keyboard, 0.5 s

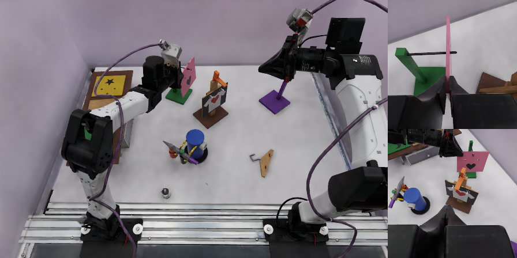R 184 453 499, -87 24 43, 44 0 90, 0. L -67 634 667, 44 26 86, 90 -6 -44, 5. Camera 827, -2 84 54, 100 3 0

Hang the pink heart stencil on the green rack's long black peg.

R> f37 w10 k1 e1 l6 z41 L> a5 r6 w5 x5
